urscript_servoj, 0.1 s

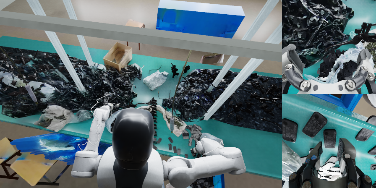R joints -125 17 72 -99 -174 0 -26, 219 -506 21, 0 1 -100, -21 98 1, 34. L joints 70 -76 -85 -105 73 1 -61, 554 243 223, 79 -12 -60, -15 -99 0, 120. Camera -102 -49 1362, 56 3 -83, 7 -100 1
servoj([-2.1755, 0.3045, 1.2610, -1.7234, -3.0337, -0.0023, -0.4567]) # right
rq_move(182) # right
servoj([1.2230, -1.3297, -1.4749, -1.8364, 1.2661, 0.0109, -1.0656]) # left
rq_move(0) # left

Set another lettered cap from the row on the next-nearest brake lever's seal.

servoj([-2.3010, 0.3595, 1.3208, -1.7002, -2.9760, 0.0039, -0.3909]) # right
rq_move(186) # right
